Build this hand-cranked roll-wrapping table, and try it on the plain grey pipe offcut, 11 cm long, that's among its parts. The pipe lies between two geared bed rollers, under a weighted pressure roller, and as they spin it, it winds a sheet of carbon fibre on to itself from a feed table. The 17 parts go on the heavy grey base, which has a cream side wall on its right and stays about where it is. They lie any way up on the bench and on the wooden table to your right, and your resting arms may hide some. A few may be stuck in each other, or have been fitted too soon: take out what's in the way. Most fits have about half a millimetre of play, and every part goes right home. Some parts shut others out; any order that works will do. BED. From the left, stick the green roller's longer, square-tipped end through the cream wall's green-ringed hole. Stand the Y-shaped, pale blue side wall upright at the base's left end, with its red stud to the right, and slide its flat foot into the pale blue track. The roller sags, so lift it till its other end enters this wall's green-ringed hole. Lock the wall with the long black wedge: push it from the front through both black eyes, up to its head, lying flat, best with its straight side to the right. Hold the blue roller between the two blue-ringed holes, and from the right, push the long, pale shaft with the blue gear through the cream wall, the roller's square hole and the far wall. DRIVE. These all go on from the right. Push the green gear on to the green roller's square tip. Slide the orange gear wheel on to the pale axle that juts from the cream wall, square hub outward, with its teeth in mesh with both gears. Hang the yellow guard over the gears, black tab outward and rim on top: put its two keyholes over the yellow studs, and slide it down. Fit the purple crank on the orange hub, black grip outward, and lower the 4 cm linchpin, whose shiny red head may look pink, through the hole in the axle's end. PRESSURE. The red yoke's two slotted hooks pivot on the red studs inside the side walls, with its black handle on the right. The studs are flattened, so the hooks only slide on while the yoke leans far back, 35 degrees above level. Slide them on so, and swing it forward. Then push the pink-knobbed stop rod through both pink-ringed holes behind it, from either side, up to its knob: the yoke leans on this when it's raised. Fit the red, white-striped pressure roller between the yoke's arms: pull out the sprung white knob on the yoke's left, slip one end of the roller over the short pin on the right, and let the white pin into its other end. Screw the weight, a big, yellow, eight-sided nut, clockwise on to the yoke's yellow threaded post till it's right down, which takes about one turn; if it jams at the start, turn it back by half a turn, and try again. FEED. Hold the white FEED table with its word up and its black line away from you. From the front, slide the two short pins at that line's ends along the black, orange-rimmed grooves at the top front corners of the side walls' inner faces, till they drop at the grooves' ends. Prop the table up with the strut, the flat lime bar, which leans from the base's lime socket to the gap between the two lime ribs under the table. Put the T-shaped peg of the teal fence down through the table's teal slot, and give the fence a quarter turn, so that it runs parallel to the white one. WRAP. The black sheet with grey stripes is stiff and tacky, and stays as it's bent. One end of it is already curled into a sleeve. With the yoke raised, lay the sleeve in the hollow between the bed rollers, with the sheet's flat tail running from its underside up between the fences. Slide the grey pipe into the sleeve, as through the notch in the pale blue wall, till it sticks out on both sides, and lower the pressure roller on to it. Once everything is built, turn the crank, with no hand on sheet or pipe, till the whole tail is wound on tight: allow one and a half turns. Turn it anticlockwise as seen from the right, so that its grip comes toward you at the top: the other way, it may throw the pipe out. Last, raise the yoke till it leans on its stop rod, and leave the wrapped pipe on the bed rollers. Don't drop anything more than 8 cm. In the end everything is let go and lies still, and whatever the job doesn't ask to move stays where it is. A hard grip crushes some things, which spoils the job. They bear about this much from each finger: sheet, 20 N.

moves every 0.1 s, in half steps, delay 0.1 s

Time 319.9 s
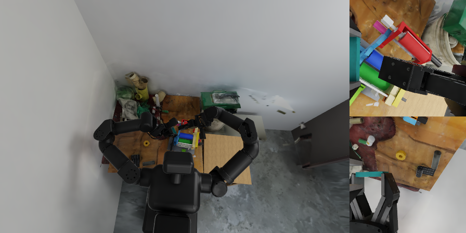C562 R514766366419558492446420473026e608698322 L506774364553580528543502410059e400724334

R474524492
R479518492
R479516497
R482516495
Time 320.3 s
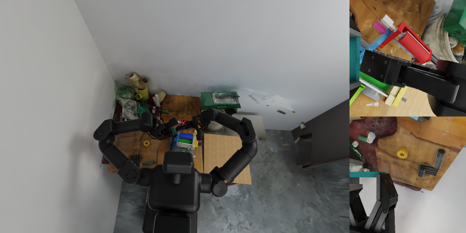C562 R509770365418557493447420472026e606699323 L506774364553580528543502410059e400724334

R485512496
R488510497
R488508497
R489508496
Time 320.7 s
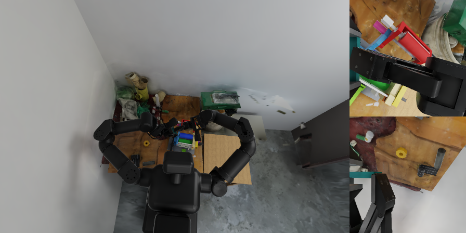C562 R507772365418557493447420472026e605700325 L506774364553580528543502410059e400724334

R488510497
R489510496
R495506498498498501474
R497502499498500501474
